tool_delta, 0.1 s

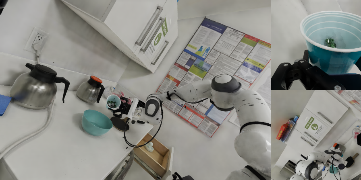R -22 275 880, -95 26 17, -13 -82 56, 78. Camera 384, 8 12 99, 84 -53 0

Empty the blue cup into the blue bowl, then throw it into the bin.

R541490500499501478499
